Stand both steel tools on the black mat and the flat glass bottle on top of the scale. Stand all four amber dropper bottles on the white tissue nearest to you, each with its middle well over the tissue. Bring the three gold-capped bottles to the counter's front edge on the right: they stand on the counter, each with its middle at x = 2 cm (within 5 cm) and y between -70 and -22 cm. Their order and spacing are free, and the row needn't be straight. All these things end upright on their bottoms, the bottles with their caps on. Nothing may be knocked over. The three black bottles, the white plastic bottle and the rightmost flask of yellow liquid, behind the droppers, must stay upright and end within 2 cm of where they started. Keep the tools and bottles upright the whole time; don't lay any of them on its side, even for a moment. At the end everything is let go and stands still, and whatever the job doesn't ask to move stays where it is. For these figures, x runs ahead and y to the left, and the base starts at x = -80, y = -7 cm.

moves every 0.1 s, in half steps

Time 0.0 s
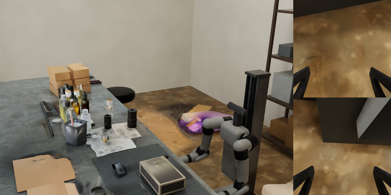C520 R498867759427566482462483591089e610813793 L549865631436566461466521591089e654813684

R501480503480516496500 L500480500521480513500 B500500497
R500460504462532493500 L501464503543458528500
R498420506470522499500 L502428505530470523500
R503398499488502504500 L502408516511492511500
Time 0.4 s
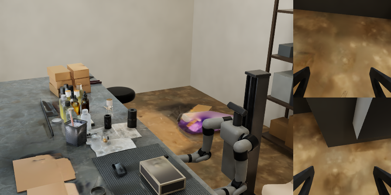C520 R498857759427565480474500596089e613815790 L549854631434564461449501586089e652815690

R503372508497492507500 L509382506500502506500e503506514
R502360522499494508500 L511370500498502506500e495502507
R503356520498492510500e489492517 L512364498498502506500
R502354512496490509500e478486513 L507364505500504506500
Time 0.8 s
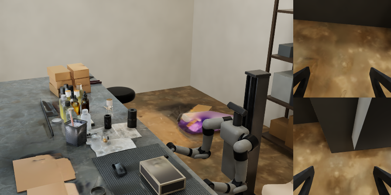C520 R500831762426562475469501595089e612814794 L551829632431561460451501587089e652815690

R498348514498492510500 L505354498497504507500
R496342516497492512500 L506354500497504507500
R500344511497490512500 L505356504497506507500
R500344511496490509500 L506354502496506509500
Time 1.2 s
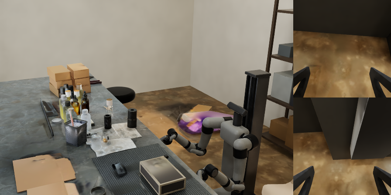C520 R500803765424558470464501593089e604809797 L553800631428557461453501588089e646810684

R500342511496492509500 L506354500497506507500
R500338511497492512500 L502368501497506507500
R500398504498494510500 L503406497496500505500
R500400511501496509500 L507410494494502509500
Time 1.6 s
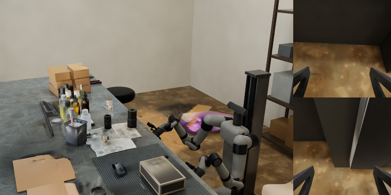C520 R500778766423553464459501591089e594799800 L553777632423551462456500590089e640801675

R503442508e492446529 L508442497500500500500e503454486
R497396518501498509500 L507408494495504507500
R499426508498496506500 L507438499501500498500
R502396512498494506500 L507406499498504506500
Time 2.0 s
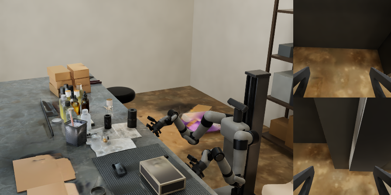C520 R500766768423552463457501590089e592788804 L554764631421548463457500590089e640792672

R503422503499496504500 L505430504503500499500
R503392510500496506500 L508402497496502505500
R503422503498496506500 L507432499498500499500
R500450504 L506456500501496496500
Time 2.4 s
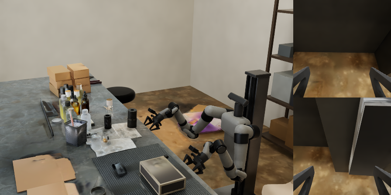C520 R500751770422549460455500589089e591776807 L555751631419546463459500591089e641781670

R502424505499496504500e506426528 L506432500499500502500
R504440506e509428532 L506442502503500499500
R498388516501498509500 L506400502498504506500
R501422509500496506500 L506430502501500498500
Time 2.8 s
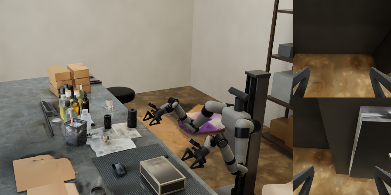C520 R501740771423547458453501588089e593765811 L556739631418545464459500591089e641771670

R504394510498494506500 L508402497496502505500
R503426503 L506430500501500498500
R503394510498496506500 L507402499498504506500
R502424505 L506430500501498498500
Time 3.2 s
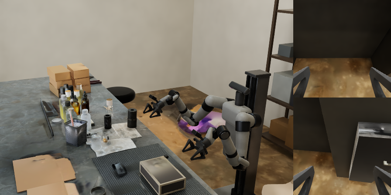C520 R501725772423545455450501587089e592753814 L556725631416542465461500592089e642759668

R503396510498496506500e497410529 L508402497496502505500
R503424503499496504500e510422534 L506432502501498496500
R500396517500498506500 L507404499498502506500
R501426509 L509432499503496497500
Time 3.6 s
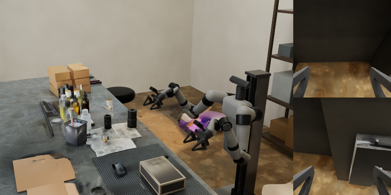C520 R502711773423543452448501585089e593740818 L557710631415539465462500593089e642748667

R502398512498496506500 L508404497498502506500
R503424503499496504500 L507432499500500500500
R502452505e523438529 L506458500502496494500
R503424503498496506500e513422531 L506434500500500500500
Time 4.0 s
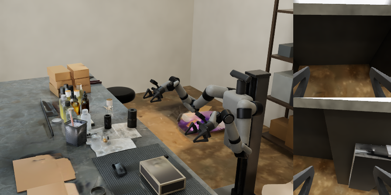C520 R502700774424540450445501584089e594728821 L558699631415538465462500593089e642737666

R503440508 L506442502501500498500
R501392513497496507500 L505400498498504506500
R502424505499494504500 L507432499501498498500
R502396512499496504500 L508402497498502506500
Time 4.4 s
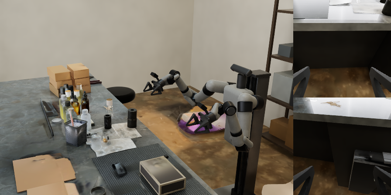C520 R503686776424538447443501582089e595716825 L559685631413536466464500593089e642726665

R502424505 L505434504503500499500
R503392510498496506500e503406525 L507404499499502504500
R503424503498494506500e514420529 L507436499501498498500
R501396513500496506500 L508402497497502503500
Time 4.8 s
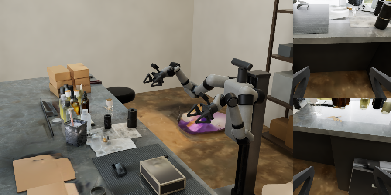C520 R503671777425535445441501581089e595702828 L560671631412533467465500594089e642714664

R503434508 L506434500503498499500
R503400508499496504500 L508402497498502506500
R504424501498496506500 L507434499503498499500
R503394508498494506500e501410518 L505402498499502504500
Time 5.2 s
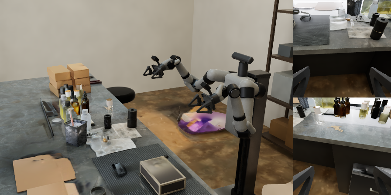C520 R503657778426533442439501579089e596690830 L561657631410531468466500594089e642703662

R505426504499496504500e512426518 L504434500503498497500
R504394510498496506500 L508402497499502504500
R506428502499496504500 L507434499503498499500
R504400506499494504500 L508402497499502504500
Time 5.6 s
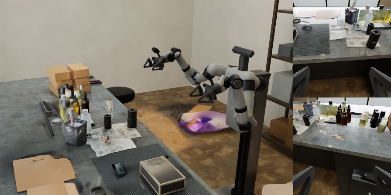C520 R504643780426531440437501578089e596677832 L561643631409528469468500595089e642691661

R503424503499496504500 L506436500503498499500
R503408510498496506500 L508418497499500502500
R504440501499496504500 L504450500501498496500
R501420507499496504500 L507428499503498499500
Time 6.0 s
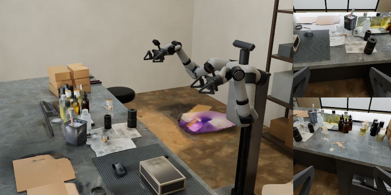C520 R504630781427528437435501576089e597666833 L562631631409527470469500595089e642680660

R502430505 L507432499
R502430505499498504500 L507436499502498501500
R502454501 L504464501
R502478501 L503484499
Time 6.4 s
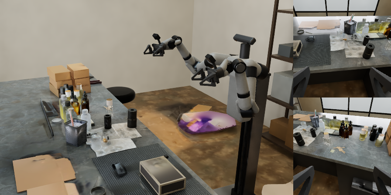C520 R504620782428527436434501575089e597658834 L563621631408526470469500595089e642672660

R500496500
L503504497
R501494498 L503504499
R501496498 L503504499
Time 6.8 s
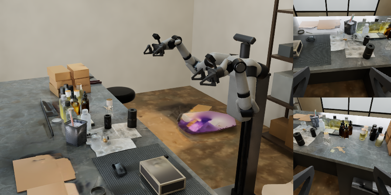C520 R504620782428527436434501575089e598657834 L563621631409526469468500595089e642671660

R501496498
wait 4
B505499500
B509498500
B514497500
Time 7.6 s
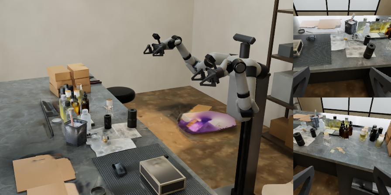C520 R504620781428527436434501575089e597657834 L562622630409527469468500595089e641671660

B517496500
B518495500
B519495500
B519495500
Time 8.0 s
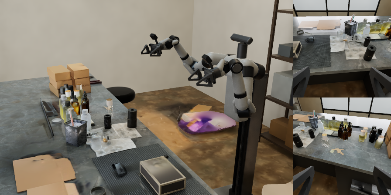C520 R499620780428527436434501575089e592657833 L558622629409527469468500595089e637671659

B519495500
B519495500
B519495501
B519495500
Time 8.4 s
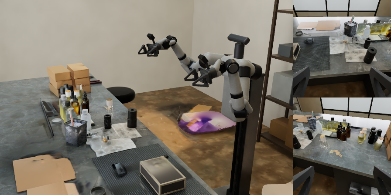C520 R494620780428527436434501575089e587657832 L553622629409527469468500595089e632671658

B518495500
B518495500
B518495500
B518495500
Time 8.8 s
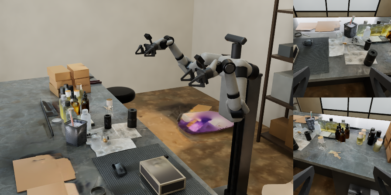C520 R490620779428527436434501575089e583657831 L548622628409527469468500595089e627671658

B519495500
B519495500
B519495500
B519495500
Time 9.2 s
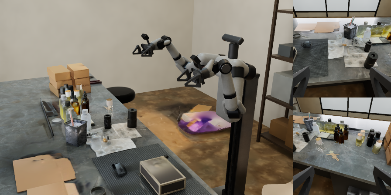C520 R485620778428527436434501575089e578657830 L544622627409527469468500595089e622671657

B519495500
B518494500
B518494500
B518495500
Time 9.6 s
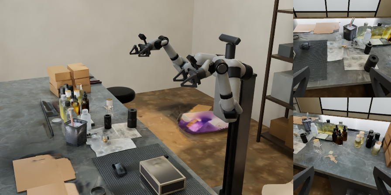C520 R480620777428527436434501575089e573657830 L539622626409527469468500595089e618671656

B518495500
B519495500
B519495500
B519495500
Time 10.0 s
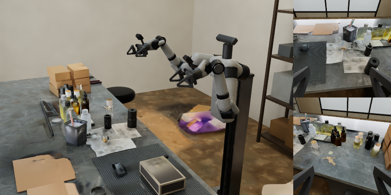C520 R475620777428527436434501575089e568657829 L534622626409527469468500595089e613671655

B519495500
B519495500
B518495500
B518495500
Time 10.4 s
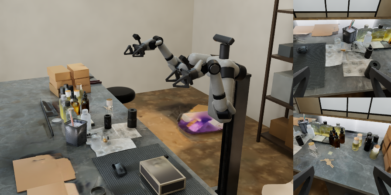C520 R470620776428527436434501575089e564657828 L529622625409527469468500595089e608671654

B518495500
B519495500
B519495500
B519495500
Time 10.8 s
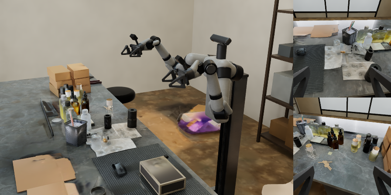C520 R466620775428527436434501575089e559657827 L524622624409527469468500595089e603671654

B519495500
B518495500
B518495500
B518495500
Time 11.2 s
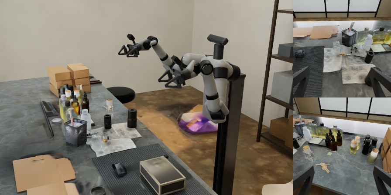C520 R461620774428527436434501575089e554657827 L520622623409527469468500595089e599671653

B519495500
B519495500
B519495500
B519495500
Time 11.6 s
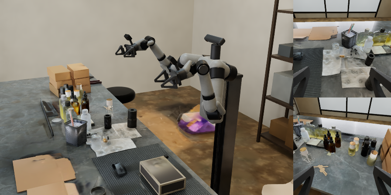C520 R456620773428527436434501575089e549657826 L515622622409527469468500595089e594671652

B518495500
B518495500
B518495500
B519495500
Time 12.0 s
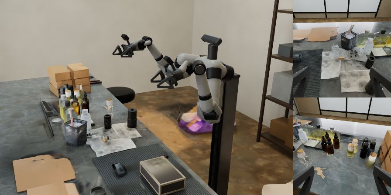C520 R452620773428527436434501575089e545657825 L510622622409527469468500595089e589671651

B519495500
B519495500
B519495500
B518495500
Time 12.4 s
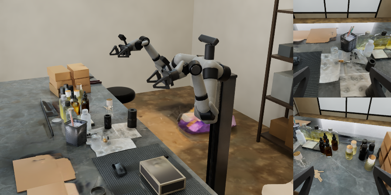C520 R447620772428527436434501575089e540657824 L505622621409527469468500595089e584671651

B518495500
B518495500
B519495500
B519495500
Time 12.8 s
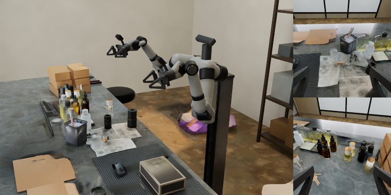C520 R442620771428527436434501575089e535657823 L501622620409527469468500595089e580671650

B519495500
B519495501
B518495500
B518495500
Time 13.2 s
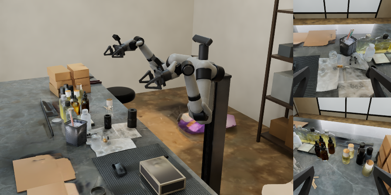C520 R437620770428527436434501575089e530657823 L496622619409527469468500595089e575671649

B518495500
B519495500
B519495500
B519495500
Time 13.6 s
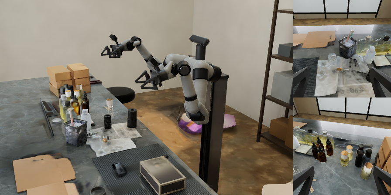C520 R432620769428527436434501575089e526657822 L491622619409527469468500595089e570671648

B519495500
B518495500
B518495500
B518495500
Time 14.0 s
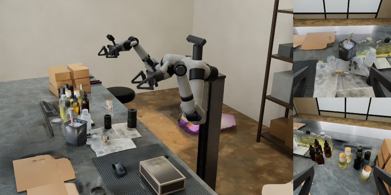C520 R428620769428527436434501575089e521657821 L486622618409527469468500595089e565671647

B519495500
B519495500
B519495500
B519495500
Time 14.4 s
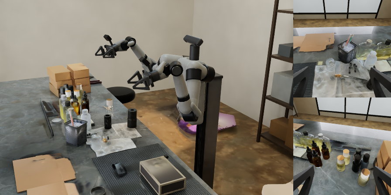C520 R423620768428527436434501575089e516657820 L482622617409527469468500595089e561671647

B514496500
B509497500
hold
hold
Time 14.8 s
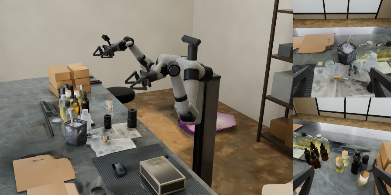C520 R420620767428527436434501575089e513657820 L479622617409527469468500595089e558671646

hold
hold
R495508502 L498506499500508500500
R490516503500504500500 L499514497499514502500
R480536503501510496500 L504534506499526502500
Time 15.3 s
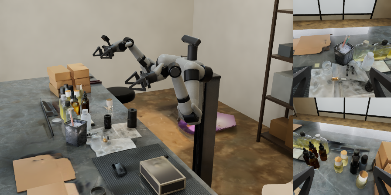C520 R419622768426526438435500576089e514658820 L478623617406525476475500597089e565672644

R471548503503516497500 L507548514499536502500
R461570501504518495485 L512562529498544499500
R454580503502522494485 L514566536497548501500
R448590505500524494472 L517576548500554500487
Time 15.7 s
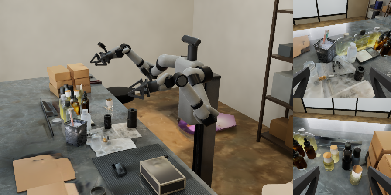C520 R411635769419530449446500584069e514663817 L480633624403522508508500600086e586674641

R447590509500526496481 L522582548498554499487
R449592508502528494490 L528594554499554497492e590500512
R453592505502528494500 L534602565498554495500e579500517
R460576503500524496500e491542453 L538600571497548492500
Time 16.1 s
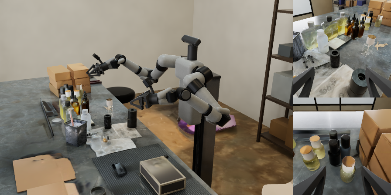C520 R401654770413534465463499593054e513669812 L486651637413523543544500590075e602675643

R465560506499522497500e491542447 L541588570497544492500
R477540499499514497500 L532562554498532495500
R483528495499508497500 L525546540497522497500
R489508500e496512479 L511522522498512499500
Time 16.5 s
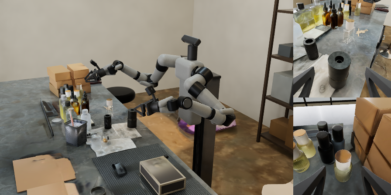C520 R397663771410536474472500596054e512675806 L492662646423525558560500580075e609676646

R494498498e497510481 L504508510498506499500e510488496
R500496494 Le505488493
R499492497
R499490497 L500498496
